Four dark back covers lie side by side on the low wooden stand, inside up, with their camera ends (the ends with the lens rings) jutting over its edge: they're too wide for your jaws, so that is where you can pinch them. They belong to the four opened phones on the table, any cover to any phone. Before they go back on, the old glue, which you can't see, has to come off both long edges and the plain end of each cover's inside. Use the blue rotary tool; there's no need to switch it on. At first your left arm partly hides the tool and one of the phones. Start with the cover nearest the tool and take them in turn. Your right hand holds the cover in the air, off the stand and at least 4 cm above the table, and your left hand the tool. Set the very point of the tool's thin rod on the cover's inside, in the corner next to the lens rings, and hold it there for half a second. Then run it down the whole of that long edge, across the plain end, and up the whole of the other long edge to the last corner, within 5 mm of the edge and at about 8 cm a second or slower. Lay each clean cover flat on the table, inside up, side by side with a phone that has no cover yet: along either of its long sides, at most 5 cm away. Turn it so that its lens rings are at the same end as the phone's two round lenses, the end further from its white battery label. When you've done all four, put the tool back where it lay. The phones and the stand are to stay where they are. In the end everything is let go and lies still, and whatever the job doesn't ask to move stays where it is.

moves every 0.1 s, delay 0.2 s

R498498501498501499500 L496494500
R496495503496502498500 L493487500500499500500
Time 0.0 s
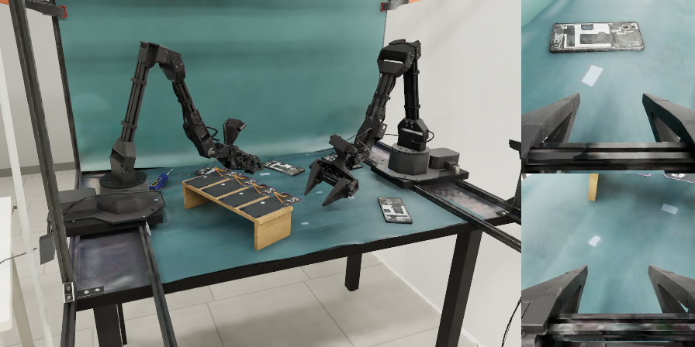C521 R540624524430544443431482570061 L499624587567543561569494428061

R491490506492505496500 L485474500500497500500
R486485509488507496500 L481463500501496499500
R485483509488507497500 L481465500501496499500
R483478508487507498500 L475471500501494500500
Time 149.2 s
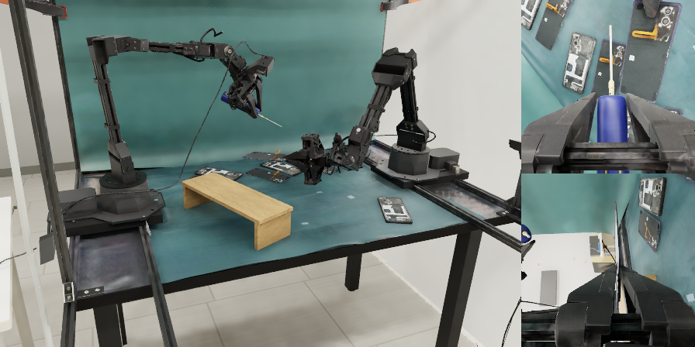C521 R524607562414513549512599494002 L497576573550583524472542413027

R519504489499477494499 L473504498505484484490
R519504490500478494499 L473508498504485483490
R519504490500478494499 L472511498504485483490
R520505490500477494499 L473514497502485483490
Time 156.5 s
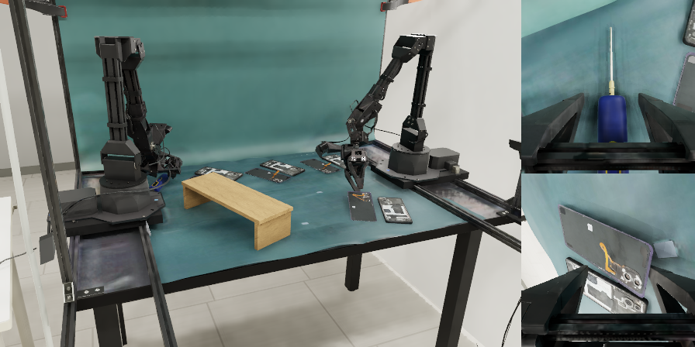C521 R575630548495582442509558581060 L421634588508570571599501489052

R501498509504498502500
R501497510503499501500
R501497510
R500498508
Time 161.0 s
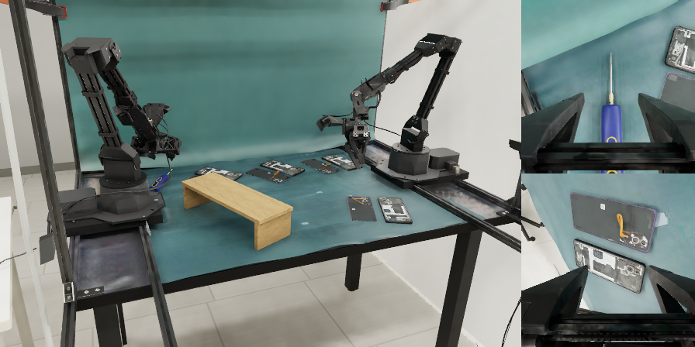C521 R575612553495585447507553584060 L421618588508569572599500490052

done
